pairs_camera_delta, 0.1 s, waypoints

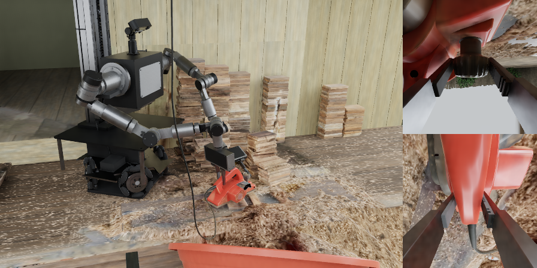R 95 224 1764, 10 89 44, 63 28 -72, 29. L 223 211 1878, 53 69 -50, 80 -20 57, 44. Camera 951, 0 -94 -34

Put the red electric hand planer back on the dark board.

R: position x=-19 y=+0 z=-2 rotation rx=-1.1 ry=+2.2 rz=+1.9 grip=-29 | L: position x=-13 y=+3 z=-9 rotation rx=+0.0 ry=+1.3 rz=+0.4 grip=-44
